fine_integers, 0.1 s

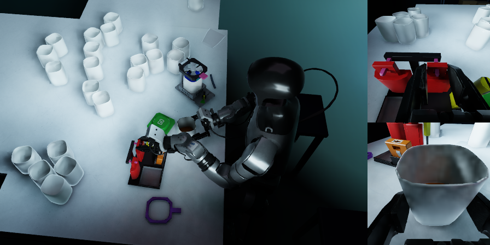R 277 -33 39, 77 56 -31, 59 -81 0, 72. L 406 129 114, 93 18 -33, 20 -98 2, 30. Camera 58 608 1090, 20 -53 -83, -94 -35 0
27678,-3283,3915,-21674,-7120,-15758,7155,40618,12856,11426,-24643,-2712,-17619,3020

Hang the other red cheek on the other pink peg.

27851,-3338,4122,-20591,-8449,-15126,5944,40623,12837,11428,-24606,-2803,-17591,3932
